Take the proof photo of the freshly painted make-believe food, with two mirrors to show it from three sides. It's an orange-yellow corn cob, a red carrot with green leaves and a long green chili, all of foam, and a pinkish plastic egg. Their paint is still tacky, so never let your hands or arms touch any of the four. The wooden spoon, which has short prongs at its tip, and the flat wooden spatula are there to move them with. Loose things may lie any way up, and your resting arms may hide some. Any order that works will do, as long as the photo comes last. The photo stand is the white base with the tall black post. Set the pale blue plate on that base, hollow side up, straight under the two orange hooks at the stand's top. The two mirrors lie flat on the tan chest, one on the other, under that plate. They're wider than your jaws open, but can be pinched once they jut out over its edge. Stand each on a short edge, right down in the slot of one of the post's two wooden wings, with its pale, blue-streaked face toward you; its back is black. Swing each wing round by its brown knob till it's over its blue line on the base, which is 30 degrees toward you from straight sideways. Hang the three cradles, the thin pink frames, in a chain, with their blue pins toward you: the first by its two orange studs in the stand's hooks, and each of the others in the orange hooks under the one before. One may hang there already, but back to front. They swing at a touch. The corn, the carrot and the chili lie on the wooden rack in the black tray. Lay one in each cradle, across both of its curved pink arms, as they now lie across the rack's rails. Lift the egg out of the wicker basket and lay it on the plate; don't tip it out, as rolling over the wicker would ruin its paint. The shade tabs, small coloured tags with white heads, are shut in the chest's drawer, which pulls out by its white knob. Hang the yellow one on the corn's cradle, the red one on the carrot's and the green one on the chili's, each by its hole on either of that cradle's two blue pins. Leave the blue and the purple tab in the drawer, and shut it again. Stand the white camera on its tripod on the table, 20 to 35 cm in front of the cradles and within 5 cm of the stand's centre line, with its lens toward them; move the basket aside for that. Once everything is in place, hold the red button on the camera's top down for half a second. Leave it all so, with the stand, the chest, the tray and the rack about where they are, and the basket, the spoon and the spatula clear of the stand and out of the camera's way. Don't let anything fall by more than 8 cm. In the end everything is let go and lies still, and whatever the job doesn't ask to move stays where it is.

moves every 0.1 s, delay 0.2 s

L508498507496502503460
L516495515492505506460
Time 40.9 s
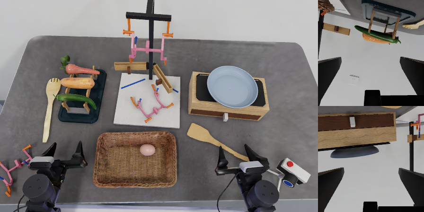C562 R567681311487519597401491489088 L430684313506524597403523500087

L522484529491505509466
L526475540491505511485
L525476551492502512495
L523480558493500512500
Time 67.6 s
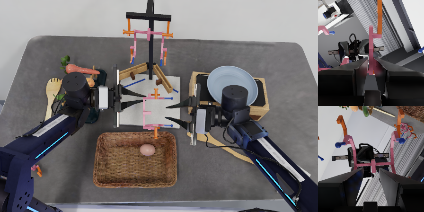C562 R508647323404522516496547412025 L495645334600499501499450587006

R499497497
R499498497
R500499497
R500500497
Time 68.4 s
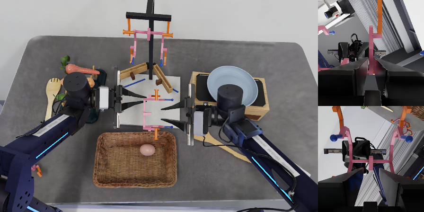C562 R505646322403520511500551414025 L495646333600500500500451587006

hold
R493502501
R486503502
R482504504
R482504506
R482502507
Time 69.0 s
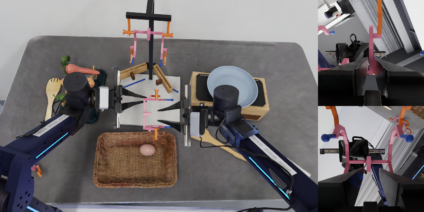C562 R501647321402520510501549413025 L495646333600500500500451587006

R483502507500502500500
R490501506
R496500505
R499499505
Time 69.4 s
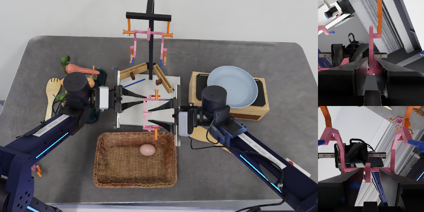C562 R495649322402520509502549413025 L495646333600500500500451587006

R500499504
R500499504501502499474
R500499504501502499474
R500500503501501500488
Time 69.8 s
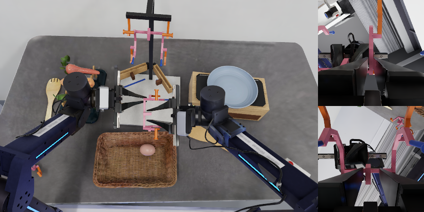C562 R495648322403520510501549413012 L495646333600500500500451587006

R500501502501501500493
R500501501501501500493
R500500501500501500493
hold
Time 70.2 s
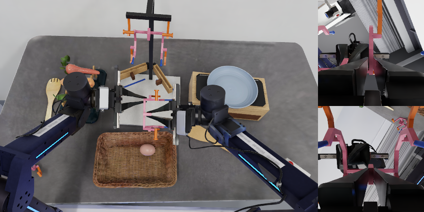C562 R495648323403520511500549413008 L495646333600500500500451587006

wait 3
L500500500500500500521
L500500500500500500521
L500500500500500500516
R500499498
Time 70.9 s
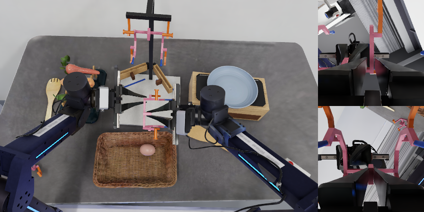C562 R495648324403520513499549413008 L495646333600500500500451587023

R500499497
R499499497
R500499498
R511499500 L489500500
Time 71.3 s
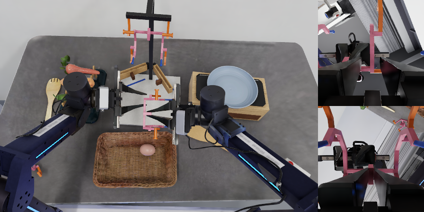C562 R495649323403520513499549413008 L495646333600500500500451587026

R521499501500501499493 L478500499
R526498506498514497493 L472508504493498501514
R526497509495525496493 L472517509485497502514
R526494515491538498493 L485534520474492504508
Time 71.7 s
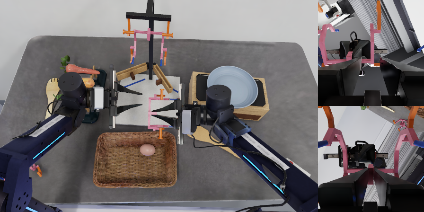C562 R501648324404521517495549413008 L488646334600500502498452588031

R527494518489544500493 L497546529466488506500
R532493516488547505493 L501552539469483509500
R537494514488548509493 L500551544476480511500
R543496510488546514493 L501550547483480514500
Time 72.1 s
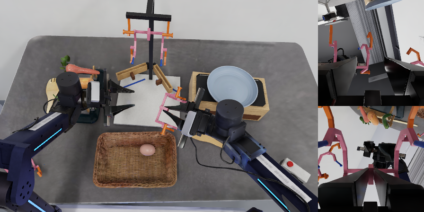C562 R510645327423526558454540421008 L485661344599510514488485598039

R547498506489545518493 L503548548487480516500
R546501502492542520493 L510540549490481515500
R544503499494538521493 L517534548492482513500
R536503498496530517493 L522526539494486509500
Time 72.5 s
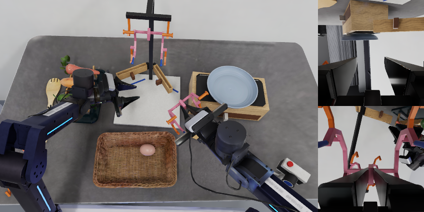C562 R524644328458524587413518453008 L487678362588532534465499594039

R528500498498523514493 L523521531495490506500
R517500500499513508493 L520515521497495503500
R509500501500507503493 L517512515499497501500
R505499501 L509507508
